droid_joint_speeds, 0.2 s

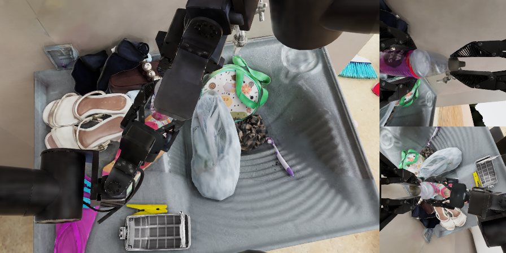R joints 43 -144 -57 -113 -25 2 59, 441 -45 285, 20 19 -96, 45 86 26, 26. L joints 84 145 41 -120 62 -24 61, 470 -32 175, 82 -55 -16, -57 -78 -24, 64. Camera 155 -17 769, 36 -6 -93, -18 -98 0

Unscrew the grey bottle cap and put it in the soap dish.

[0.22, -0.19, -0.11, 0.78, 1.14, -2.26, -0.09, 1.00, 0.01, 0.00, 0.00, 0.00, 0.00, 0.01, 0.00, 0.65]
